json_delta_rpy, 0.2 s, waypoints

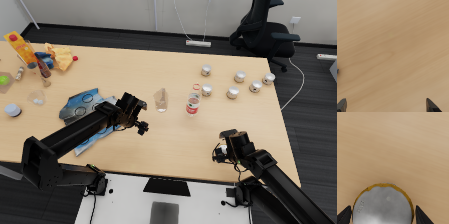R 177 -235 51, 51 15 -85, 29 -96 0, 58. L 263 167 93, 37 -20 -91, -46 -89 1, 72. Camera -158 1 867, 54 3 -84, 6 -100 1

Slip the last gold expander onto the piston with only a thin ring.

{"right": {"position": {"x": -1.8, "y": 0.7, "z": -10.5}, "rotation": {"roll": -0.9, "pitch": 3.2, "yaw": 0.1}, "grip": 0.51}, "left": {"position": {"x": 0.0, "y": 0.0, "z": -0.1}, "grip": 0.83}}
